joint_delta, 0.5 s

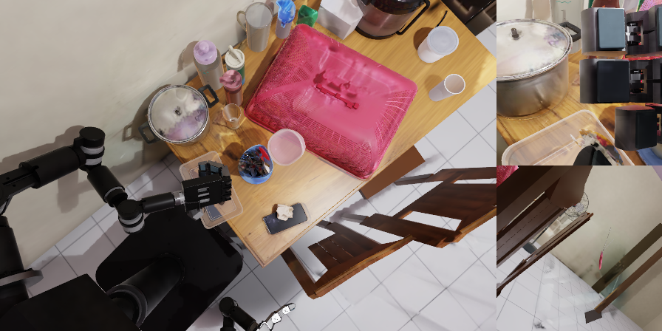R joints 96 -74 -122 -49 87 -127 -9, 342 -470 185, 93 -1 -35, 2 100 1, 114, tips -112 -40 144, -162 -174 130, -136 -195 131, -110 -215 123. L joints -125 -68 -23 108 -160 68 -12, 463 108 199, 18 67 -72, 98 -9 16, 0, tips -110 76 122, -93 89 99, -55 88 99, -34 108 99. Camera 507 -60 1286, 8 8 -99, 69 -72 0

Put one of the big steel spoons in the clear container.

Ri500500500m500500500r500501500 L527508514480527479496500t500500500m500500500r500500500
